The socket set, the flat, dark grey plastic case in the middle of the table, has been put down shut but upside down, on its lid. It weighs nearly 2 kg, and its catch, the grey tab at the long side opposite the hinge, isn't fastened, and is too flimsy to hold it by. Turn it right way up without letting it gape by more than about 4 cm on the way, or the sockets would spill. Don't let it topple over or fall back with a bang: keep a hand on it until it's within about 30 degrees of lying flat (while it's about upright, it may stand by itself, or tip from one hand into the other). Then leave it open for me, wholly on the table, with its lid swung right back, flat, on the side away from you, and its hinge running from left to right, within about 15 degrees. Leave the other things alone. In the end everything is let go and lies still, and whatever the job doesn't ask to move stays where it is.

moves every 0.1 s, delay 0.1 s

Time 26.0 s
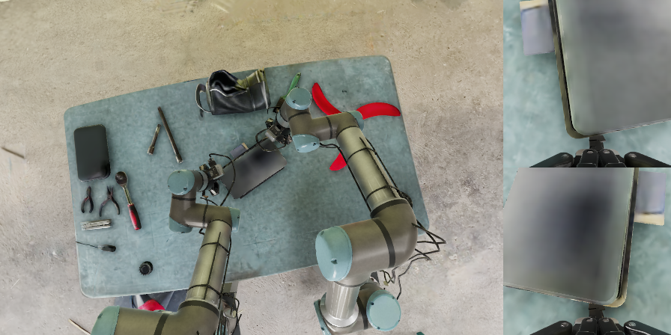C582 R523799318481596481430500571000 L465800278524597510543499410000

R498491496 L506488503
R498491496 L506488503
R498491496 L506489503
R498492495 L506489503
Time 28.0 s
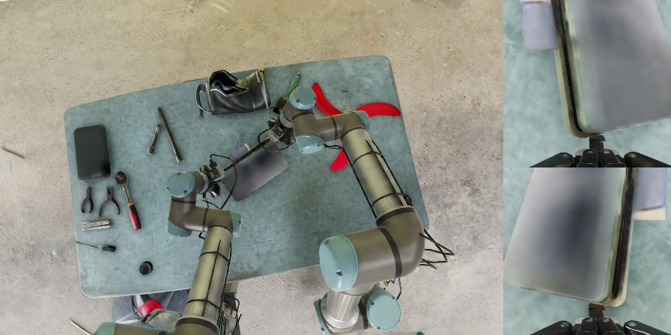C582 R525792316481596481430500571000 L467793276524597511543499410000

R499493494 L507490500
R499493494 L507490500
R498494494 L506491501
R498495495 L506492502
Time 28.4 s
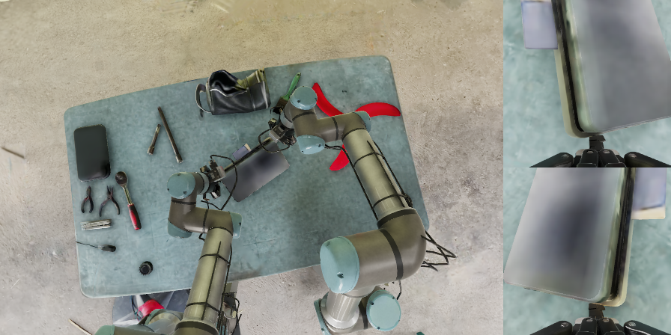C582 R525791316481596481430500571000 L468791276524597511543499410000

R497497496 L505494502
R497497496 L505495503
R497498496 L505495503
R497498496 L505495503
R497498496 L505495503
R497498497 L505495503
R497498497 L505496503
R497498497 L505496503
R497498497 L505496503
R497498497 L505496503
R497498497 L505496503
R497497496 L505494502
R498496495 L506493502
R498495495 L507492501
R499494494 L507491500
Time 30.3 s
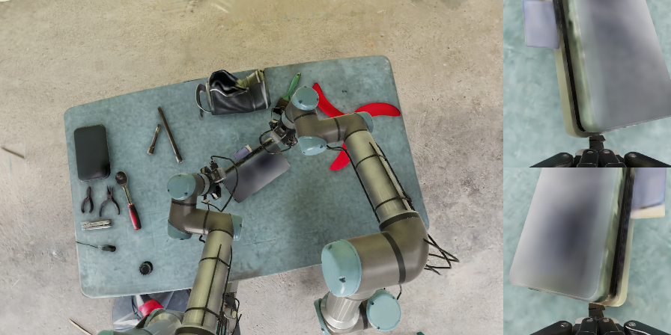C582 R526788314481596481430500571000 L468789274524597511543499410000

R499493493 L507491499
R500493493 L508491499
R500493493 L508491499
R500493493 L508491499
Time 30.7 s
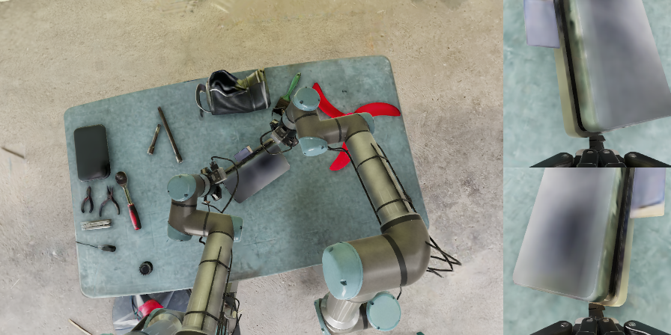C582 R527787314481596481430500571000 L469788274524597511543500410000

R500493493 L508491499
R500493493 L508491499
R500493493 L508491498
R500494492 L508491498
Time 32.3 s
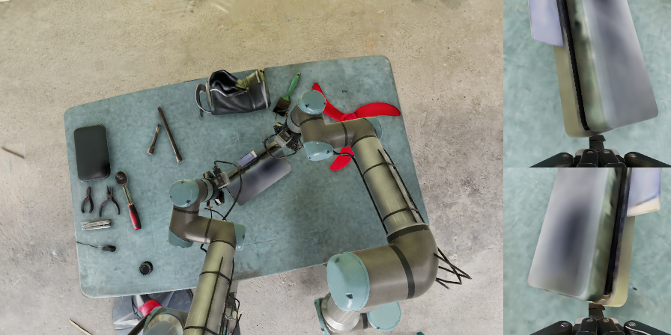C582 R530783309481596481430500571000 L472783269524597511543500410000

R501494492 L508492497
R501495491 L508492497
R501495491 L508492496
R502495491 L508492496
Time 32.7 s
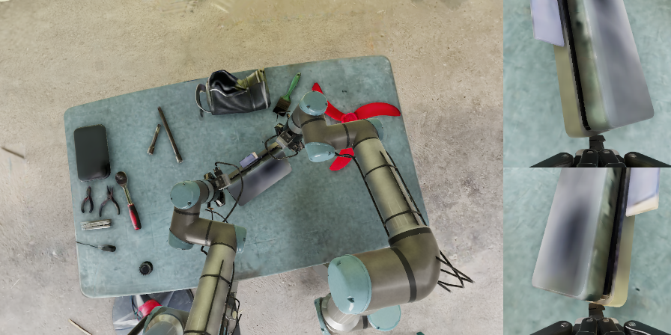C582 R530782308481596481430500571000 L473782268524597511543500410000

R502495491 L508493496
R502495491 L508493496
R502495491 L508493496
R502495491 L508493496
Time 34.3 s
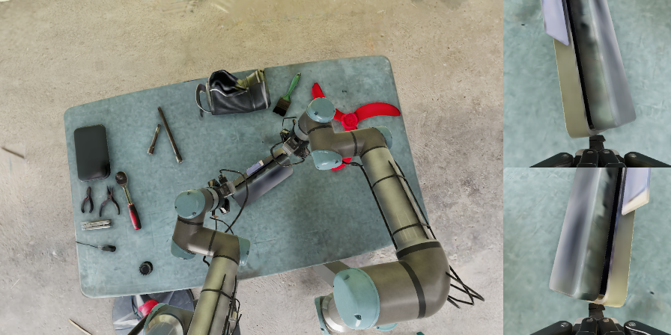C582 R535778302481596481429500571000 L477779262524596511542500409000

R506497488 L510495491
R506497488 L510495490
R507497487 L510496490
R507498487 L510496490
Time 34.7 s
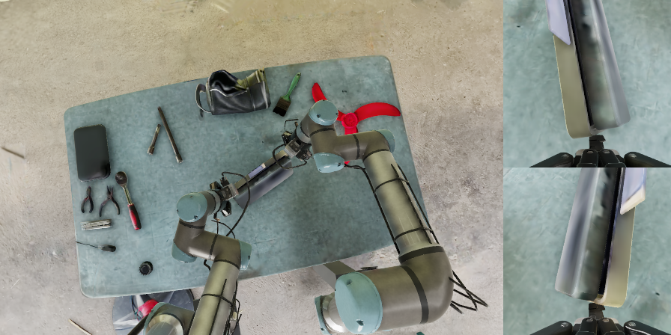C582 R536778299481596481429500571000 L479778259524596511542500409000

R505498489 L509497492
R505499490 L508497493
R504499490 L508497493
R504499491 L508497494
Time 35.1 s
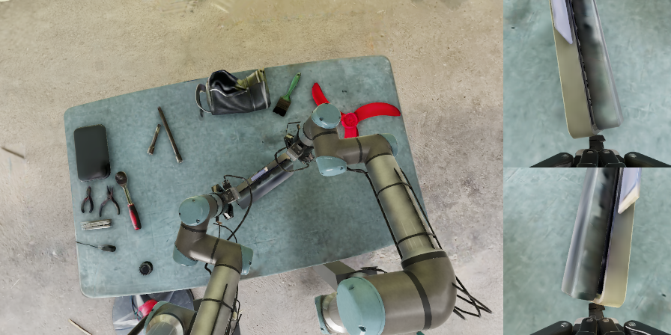C582 R538777297481596481429500571000 L480778257524596511542500409000

R504499491 L508498494
R504500491 L507498494
R504500491 L507498494
R503500493 L506498496
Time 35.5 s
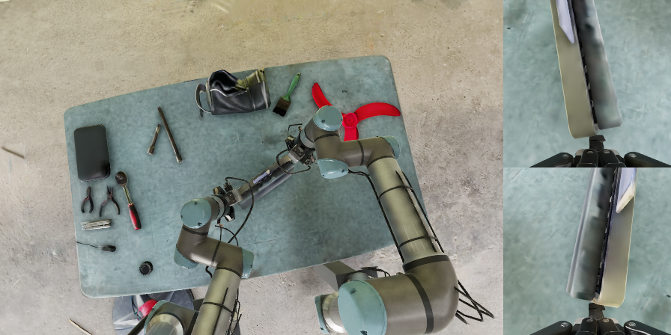C582 R539777295481596481429500571000 L482778255524596511542500409000

R502500494 L505498497
R502499496 L504498498
R502500498 L502498498
R503499499 L500498498
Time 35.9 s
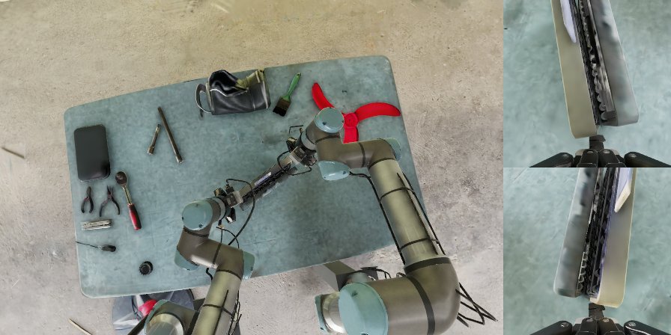C582 R540777294481596481429500571000 L482778254524596511542500409000

R503499500 L499498498
R504499501 L498498498
R504499502 L497498498
R505499502 L497499498
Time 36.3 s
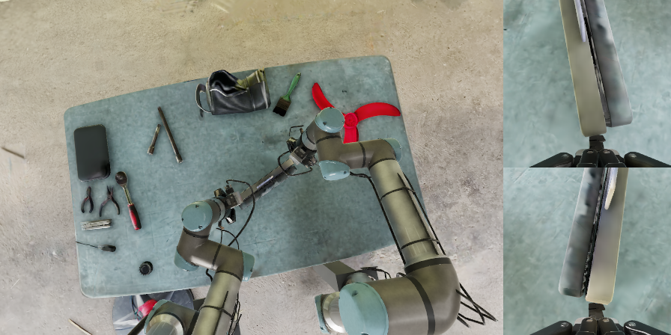C582 R540777294481596480429500571000 L482777254524596511542500409000

R505499503 L497499498
R505499503 L497499497
R505499503 L497499497
R505500503 L496499497
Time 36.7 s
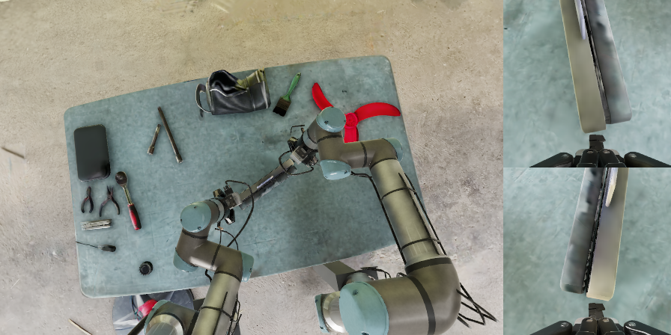C582 R541777295481596481429500571000 L481777254524596511542500409000

R505500503 L496499497
R504500503 L496499497
R504500503 L496499497
R504500502 L497499498
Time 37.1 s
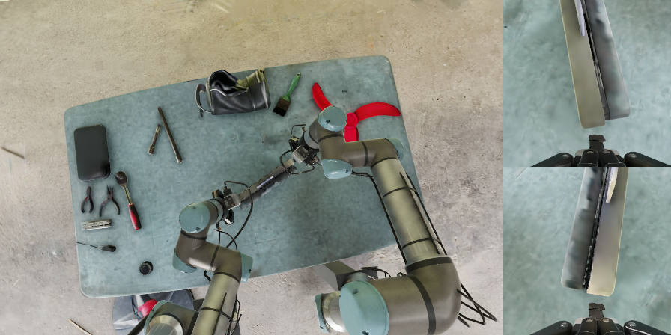C582 R542777296481596481429500571000 L480777253524596511542500409000

R503500502 L498499498
R503500501
R502500501
hold
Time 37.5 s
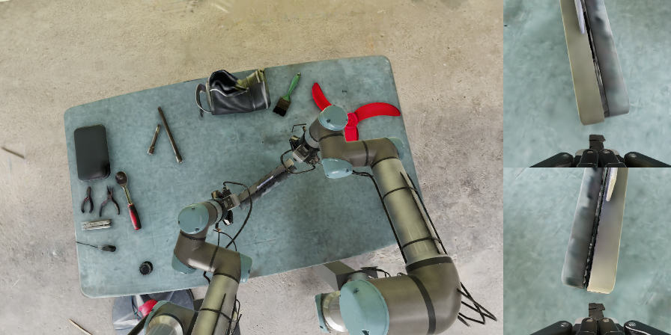C582 R543777296481596481429500571000 L480777252524596511542500409000

hold
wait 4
R500500498502503497540 L498497498
R501499496505506494540 L495493495
R501499494507508491540 L493489492
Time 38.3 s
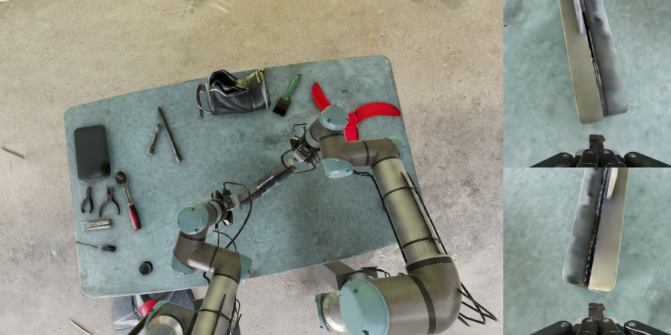C582 R543777296482597481430500572000 L480777252524596511542500409000

R501498492509509489540 L491486490
R502498491510510488540 L490484489
R502498491511510488540 L489484489
R502498491511510488540 L489483489
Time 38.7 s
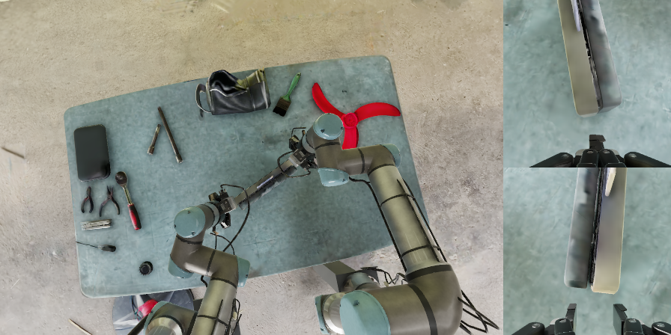C582 R544777294490599490436501577040 L477774250524596511542500409000

R502498491511510488540 L489483489
R497498490509508491537 L490482489
R491498488506505494523 L490482489501499499500
R486499487504503496510 L490482489
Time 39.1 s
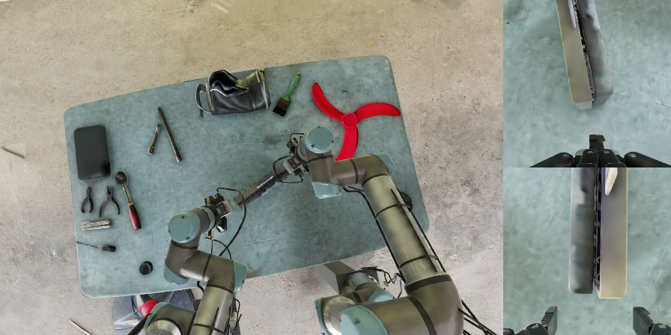C582 R544777292498600498442501582080 L475770247524596511542500409000

R482499486502502498507 L490482489501498498500
R480499485 L489483489501497498500
R479499485 L489483489501497498500
R479499485 L489483489501497498500
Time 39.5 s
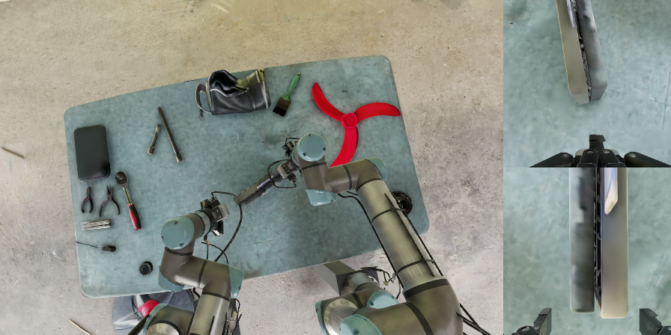C582 R539777289500600500443500582087 L472766244526596513544500410000

R479499485 L489483489501497498500
R483499488 L492486491
R483499487 L492486491
R483500487 L492486491501497499500
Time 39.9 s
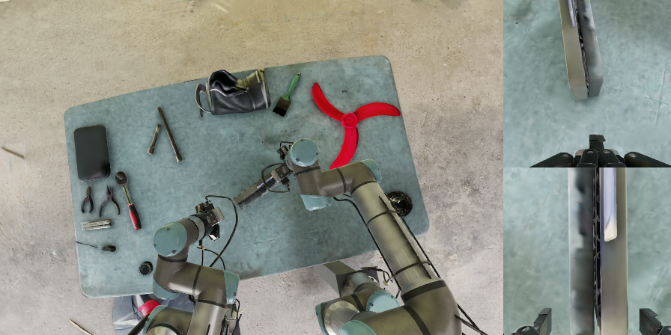C582 R535777286500600500444500583087 L470762242527595514546500411000

R481500486 L491485491501497498500
R480500486 L490483490501496498500
R480500485 L490483490501496498500
R479500485 L490482490501496498500
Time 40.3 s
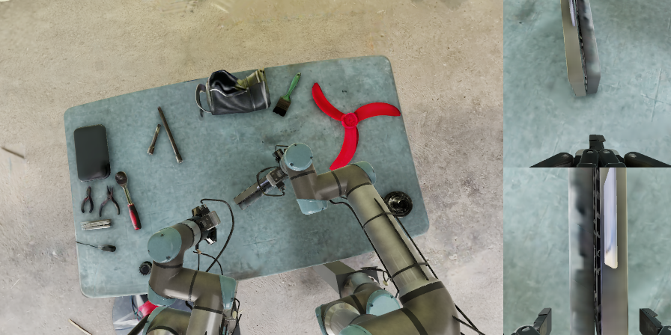C582 R531777283500600500444500583087 L467759239527595515548500412000

R479499485 L490482489501496498500
R479499485 L490482489501496498500
R483499487 L491485491501497498500
R483500488 L492486492501497499500
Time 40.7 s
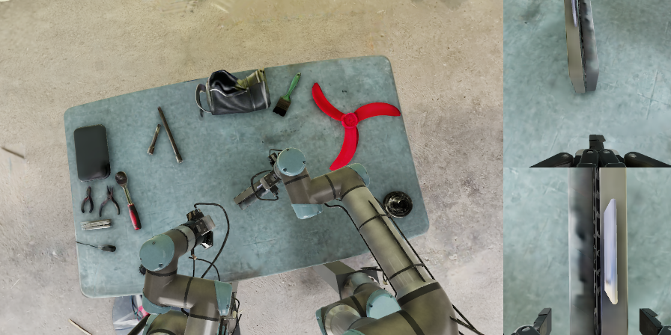C582 R526777280500600500444500583087 L465755237528595516550500414000

R484501489 L492487493501497499500
R485501489 L492487493501498499500
R485502489 L493487493501498499500
R486502490 L493488493501498499500
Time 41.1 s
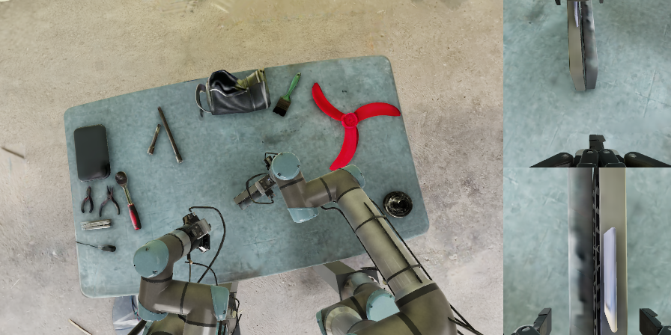C582 R522777277500600500444500583087 L463752234529594517552500415000

R487503490 L494489494501498499500
R488502491 L494490494
R490502492 L495491495501498499500
R491502492 L495491496
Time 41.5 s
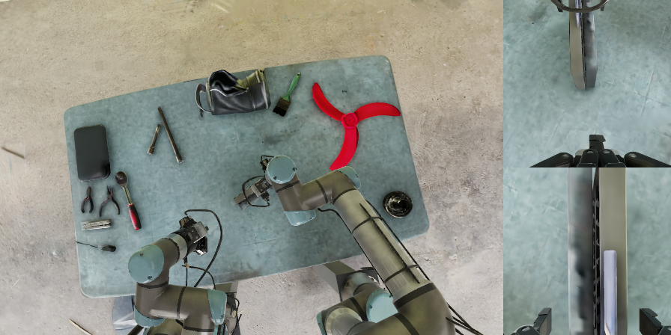C582 R519778275500600500444500583087 L462750233529594518554500416000

R491502493 L496492496
R492502494 L496492497501498499500
R493502494 L497493497
R493502495 L497494498
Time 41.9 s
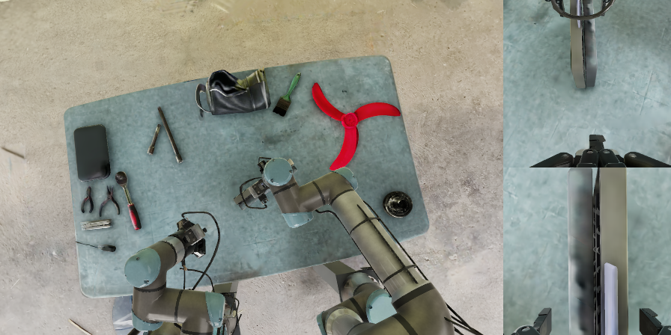C582 R517778274500600500444500583087 L461748232530594519555500416000

R495501496 L498495498
R495501496 L498495499
R496501496 L498496499
R496501497 L498496499
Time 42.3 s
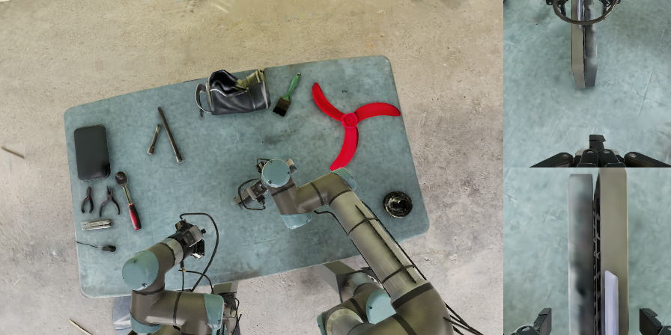C582 R516778273500600500444500583087 L460747231530593520555500417000

R496502497 L498496499501499499500
R496502497 L498496499
R496502497 L498496499
R496502496 L498496498
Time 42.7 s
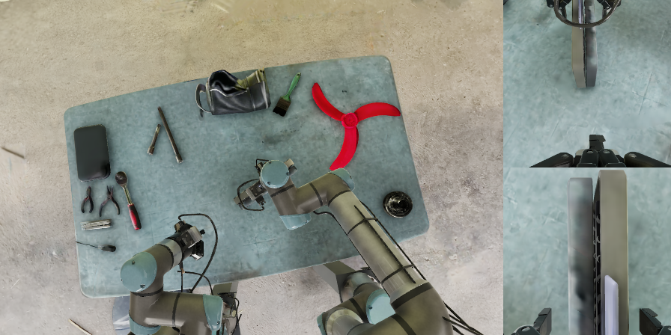C582 R516778272500600500444500583087 L460746231530593520556500417000

R496502496 L498496498
R496502496 L498496498
R496502496 L498496499
R496501497 L498496499
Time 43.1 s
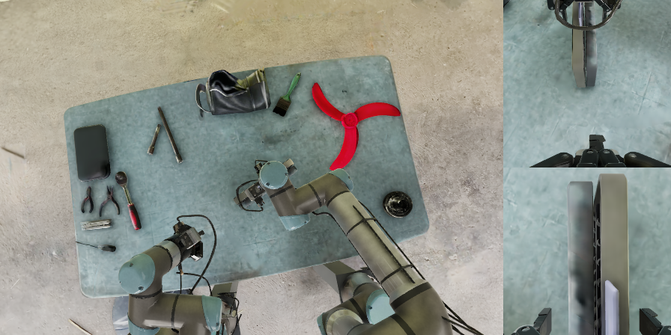C582 R515779272500600500444500583087 L459746230530593521556500417000

R496501497 L499496499500499499500
R496501497 L499497499
R497501498 L499497500
R498501499 L500498500
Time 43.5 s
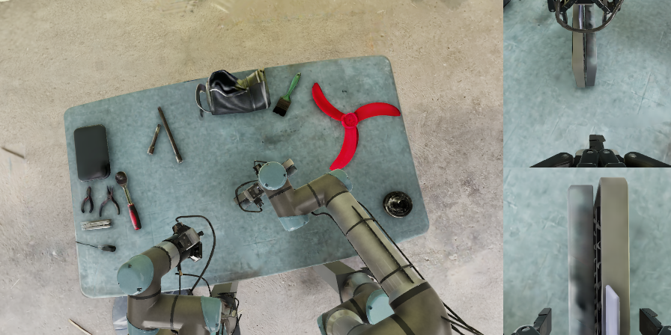C582 R514779271500600500444500583087 L459745230531593521556500417000

L500498501
hold
hold
hold
hold
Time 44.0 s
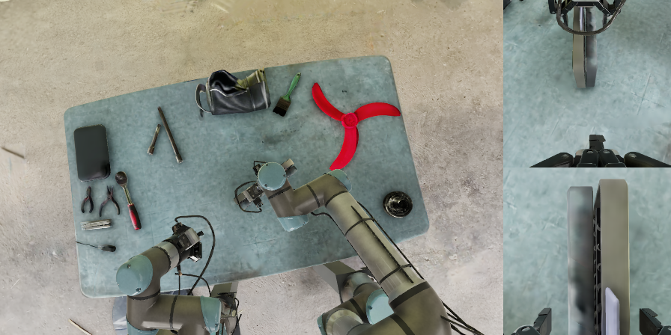C582 R514779271500600500444500583087 L459745230531593521557500418000

hold
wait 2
R500500499500500500460
R500500499500500500460
R500500499500500500460
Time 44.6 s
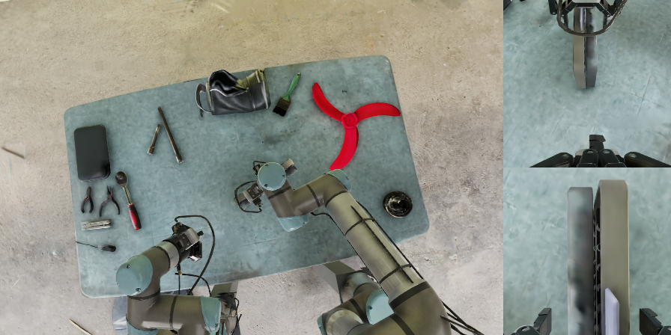C582 R514779271500600500444500583087 L459745230531593521557500418000

hold
R500499500500500500460
R500499500500500500460
R500499500500500500460
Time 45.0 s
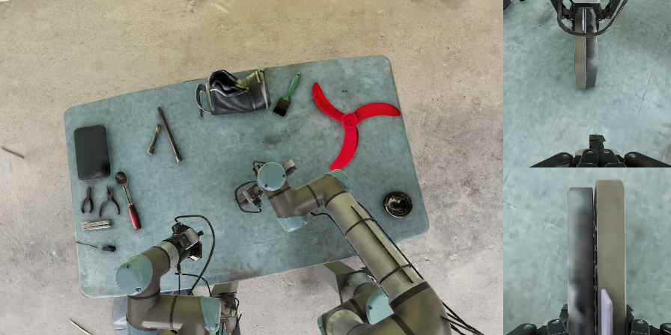C582 R514779271500600500444500583051 L459745230531593521557500418000

R500499500500500500460
R500499500500500500460
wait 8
R499494501500501500490
R499488501500503500490
R499486501500504500490
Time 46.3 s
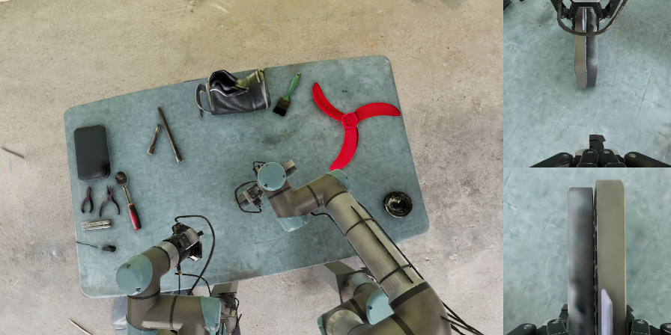C582 R514778271500600500444500583051 L459745230531593521557500418000

R496487505500506500490
R492489509500508500490
R489491512500510500490
R486493515500511500490
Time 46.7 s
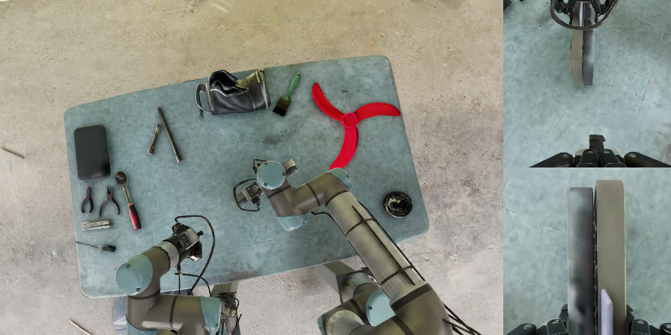C582 R512775273500600500448500586051 L459745230531593521557500418000

R486495514500511500490
R485497515500511500490
R485499515499511500490
R484500516499512500490
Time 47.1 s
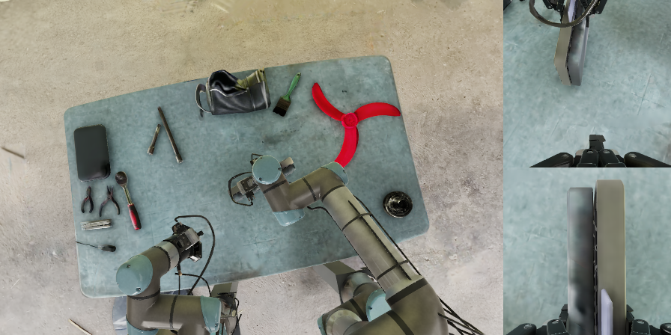C582 R509773276500600500457500590051 L459745230531593521557500418000

R484501517499512500490
R485501516499511500490
R490502509503514501490
R494503501506517501490
